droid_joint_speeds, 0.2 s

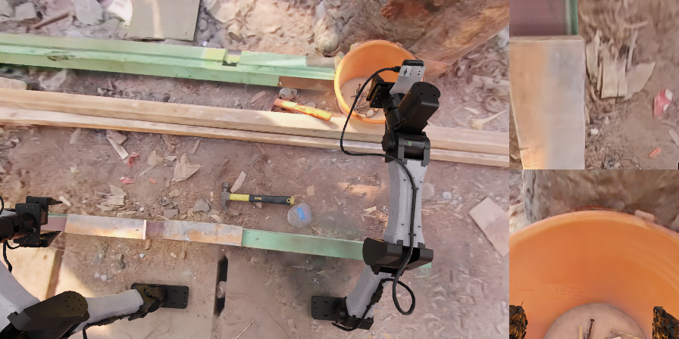R joints -4 139 142 -24 -2 -2, 686 -356 282, 93 -3 -37, -3 -100 1, 65. L joints 49 105 107 -86 8 -41, 249 567 204, 18 -1 -98, 98 0 18, 86. Camera 285 -26 914, 19 4 -98, 6 -100 -3

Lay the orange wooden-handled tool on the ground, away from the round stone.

[0.04, -0.28, -0.24, -0.36, -0.24, -0.19, 0.28, 0.00, 0.00, 0.00, 0.00, 0.00, 0.00, 0.08]
